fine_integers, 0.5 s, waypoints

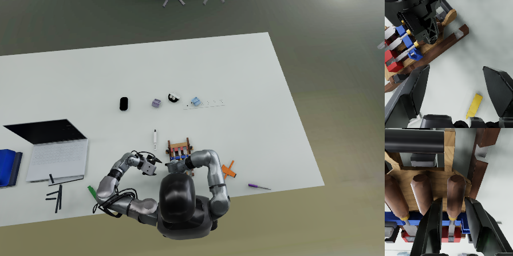R 232 45 43, 25 2 -97, -10 100 0, 24. L 212 139 89, -17 -63 -76, -83 51 -24, 62. Camera 24 -35 1083, 38 -3 -93, -7 -100 0
23196,4543,4261,-1388,28887,112,2430,21196,13928,8863,11627,-23037,7149,6216

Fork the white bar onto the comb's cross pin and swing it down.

22911,1009,9686,-1347,28897,123,2419,24401,14343,7957,10000,-25562,6193,3380
